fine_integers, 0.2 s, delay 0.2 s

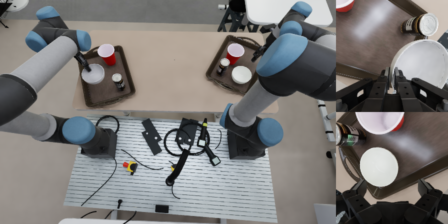R 428 -464 159, -12 21 -97, 47 -85 -25, 85. L 346 450 178, -23 -23 -95, -68 -66 32, 7. Camera -225 23 988, 38 0 -93, 1 -100 0
42842,-46428,15871,-28074,-7228,962,8479,34619,45031,17803,26073,-11074,-1800,697

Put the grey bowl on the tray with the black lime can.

42838,-46429,15863,-28072,-7228,964,8500,34470,46104,8655,26061,-11059,-1886,0
